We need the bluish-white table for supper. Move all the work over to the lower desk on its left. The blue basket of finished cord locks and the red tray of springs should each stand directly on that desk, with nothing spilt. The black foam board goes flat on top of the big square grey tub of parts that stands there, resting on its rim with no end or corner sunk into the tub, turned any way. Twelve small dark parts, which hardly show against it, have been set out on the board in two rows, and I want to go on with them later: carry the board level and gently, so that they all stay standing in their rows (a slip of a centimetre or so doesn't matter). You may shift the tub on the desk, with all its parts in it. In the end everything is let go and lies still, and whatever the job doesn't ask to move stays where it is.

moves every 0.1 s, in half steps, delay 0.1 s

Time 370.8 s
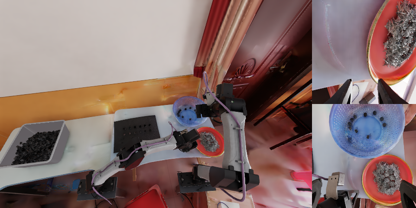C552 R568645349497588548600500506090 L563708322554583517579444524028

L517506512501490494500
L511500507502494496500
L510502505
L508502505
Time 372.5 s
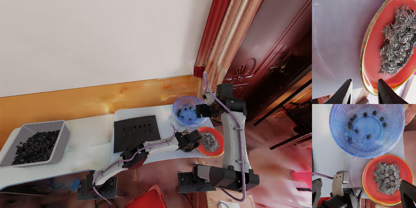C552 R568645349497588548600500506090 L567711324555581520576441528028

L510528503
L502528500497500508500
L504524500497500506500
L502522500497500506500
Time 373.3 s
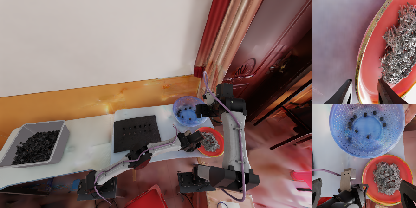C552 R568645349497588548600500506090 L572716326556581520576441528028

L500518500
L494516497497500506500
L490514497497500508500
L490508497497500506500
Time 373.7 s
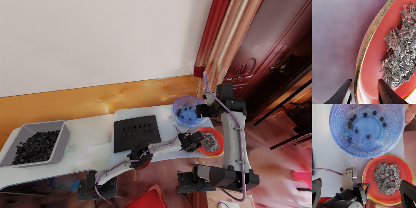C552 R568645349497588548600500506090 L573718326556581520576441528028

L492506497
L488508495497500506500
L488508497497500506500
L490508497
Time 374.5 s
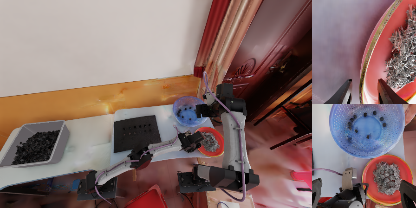C552 R568645349497588548600500506090 L572719326554582520577443528028

hold
hold
L500500500500500500477
L500500500500500500477
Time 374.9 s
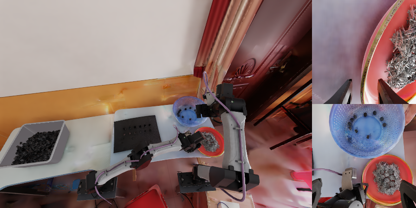C552 R568645349497588548600500506090 L572719326553582519577443529021

L500500500500500500491
L504498502
L504496502
L504498500
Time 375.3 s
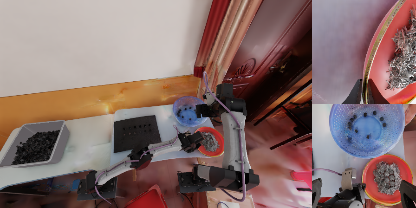C552 R568645349497588548600500506090 L571719326553583519578444529005

L494498495500500502500
L485498489497500506500
L477498484495500510500
L470498479495500514500
L470498479495500514500
L472500481495502512500
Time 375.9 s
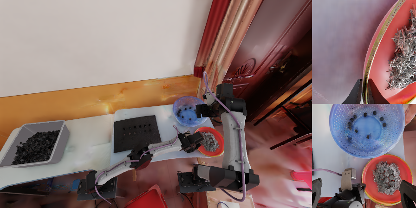C552 R568645349497588548600500506090 L571719325552583519578444529005

L475498482495502512500
L477498484495502510500
L479498484495502510500
L479498484495502510500
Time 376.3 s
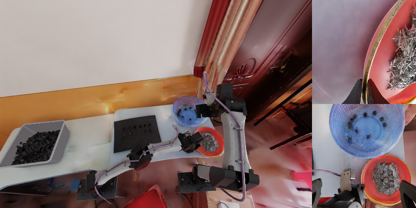C552 R568645349497588548600500506090 L570719325551584519578445529005

L483498486497502508500
L487498489497502506500
L495496493
L498496498
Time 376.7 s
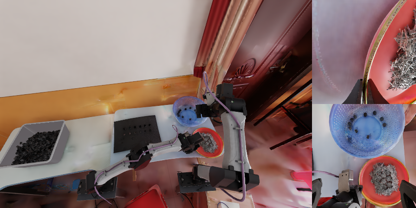C552 R568645349497588548600500506090 L568720323549586518580448530004

L502496498
L502496500
L502496500
L502496500
L502496500
L502496500
L502496500
L502496500
L502496500
L502496500
L502496500
L502496500
L504496500
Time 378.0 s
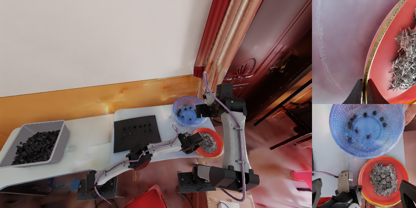C552 R568645349497588548600500506090 L567720323548586517581449530004

hold
hold
L504498502500500498496
L504498502
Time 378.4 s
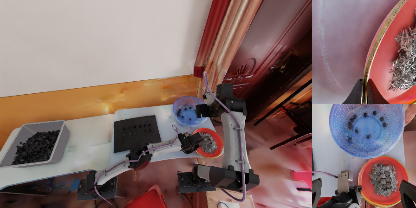C552 R568645349497588548600500506090 L567720323547586517581449530004

L504498502
L504498502
L504498502
L500486498
L498474496
L491456487
L486438479
L486434479
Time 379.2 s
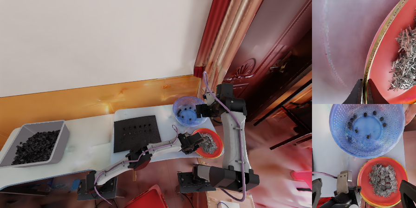C552 R568645349497588548600500506090 L565718321545588516583452530004

L495432484503498492496
L508440499503496486496
L517446510506496482496
L523448518506494480496
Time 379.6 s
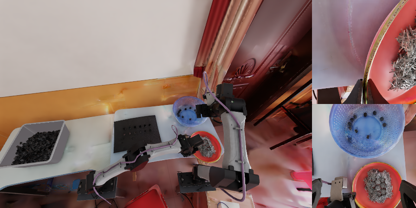C552 R568645349497588548600500506090 L561716316541590514585457529004

L526450518506494480496
L528450521506494480496
L528450521506494480496
L528450519506494480496
L528452519506496480496
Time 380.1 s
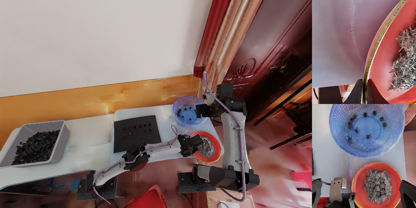C552 R568645349497588548600500506090 L560716316541590514585457529004

L527458516506496482496
L523468514505498484496
L515486509505498490496
L508502505
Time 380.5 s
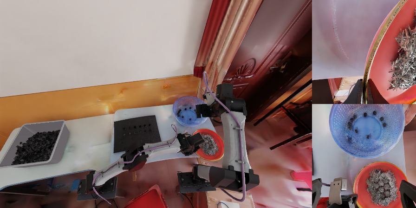C552 R568645349497588548600500506090 L564709317548586516581450529004

L500510502
L496512502
L496512502
L496510500
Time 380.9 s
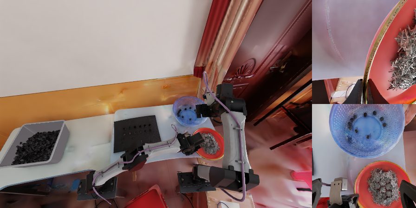C552 R568645349497588548600500506090 L564709318549586517580448529004

L498508500
L498508500
L500506500
L500506498
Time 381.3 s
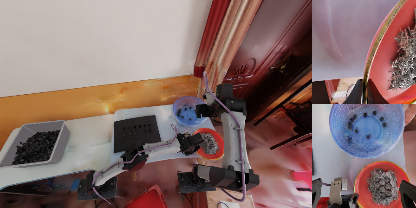C552 R568645349497588548600500506090 L564709318549586517580448529004

L500504498
L500506500
L500504500
L500504500
L500504500
L492504497
L486504495
L467504489498502502496
L451490486
L427466484501502494496
L411452484503500488496
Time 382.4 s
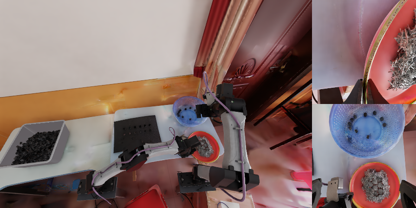C552 R568645349497588548600500506090 L557716315543589516583454530004

L384452492503494488496
L373454503505488486496
L368452517505480484496
L367450525505476484496
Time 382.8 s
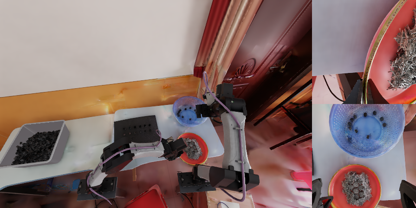C552 R568645349497588548600500506090 L530713311542589517583455534004

L371448531505472486496
L373450533505468488496
L370458535505466490496
L365468532505464494496
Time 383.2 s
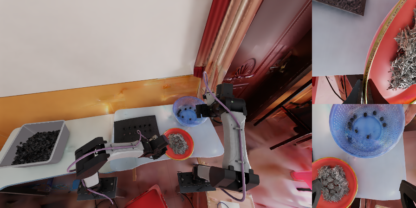C552 R568645349497588548600500506090 L508705315543587525574450545004

L359480532502464496496
L357488532502462498496
L357494532500462500496
L357498530500460502496
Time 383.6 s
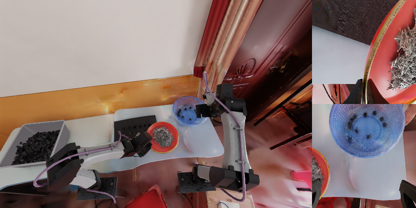C552 R568645349497588548600500506090 L488702320540585534564448556004

L357504526498460504496
L356508519495458506496
L356514516493456507496
L358516514493456507496
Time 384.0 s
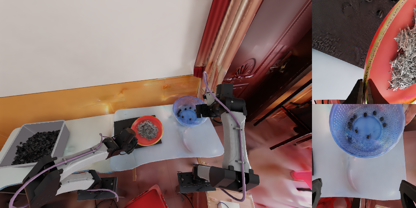C552 R568645349497588548600500506090 L466699326533583544548445568004

L361518510491456507496
L363518508491454507496
L367520506492454505496
L371520505490456505496
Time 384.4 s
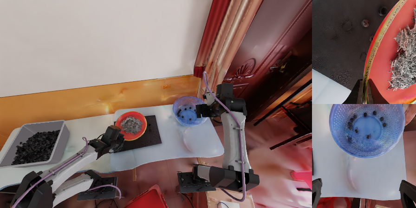C552 R568645349497588548600500506090 L444699332519583552527445579004

L373522505490456503496
L377522505490458503496
L381526504490460501496
L385528506492460499496
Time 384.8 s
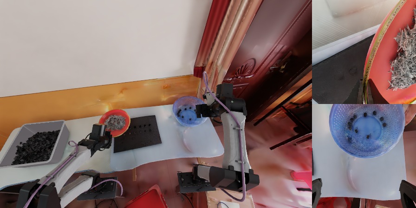C552 R568645349497588548600500506090 L419699336500584555500445584004

L387536512492462499496
L386538520494464499496
L385542528498466498496
L382540536502468498496
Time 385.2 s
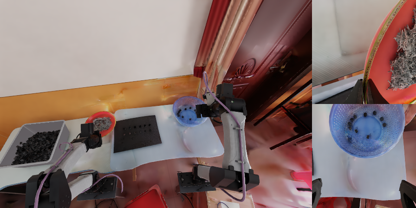C552 R568645349497588548600500506090 L401705336488587548480450584004

L382546544508472501496
L381550554512476503496
L397560553512482503496
L413566549512488503496
